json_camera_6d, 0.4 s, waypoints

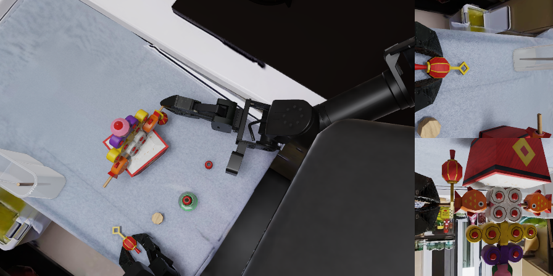R -97 -82 843, -97 -24 8, -3 -23 -97, 3. L -186 256 881, -58 -35 74, 66 -73 17, 29. Camera 926, 0 -22 -97
{"right": {"position": [-0.097, -0.082, 0.843], "rotation": [-0.248, 0.945, -0.215, -0.028, -0.229, -0.973], "gripper": 0.003}, "left": {"position": [-0.186, 0.256, 0.881], "rotation": [-0.481, -0.587, -0.652, 0.661, -0.731, 0.170], "gripper": 0.029}}

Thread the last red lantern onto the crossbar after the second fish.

{"right": {"position": [-0.097, -0.082, 0.843], "rotation": [-0.248, 0.944, -0.217, -0.027, -0.231, -0.973], "gripper": 0.000}, "left": {"position": [-0.186, 0.256, 0.875], "rotation": [-0.481, -0.587, -0.651, 0.661, -0.731, 0.171], "gripper": 0.000}}
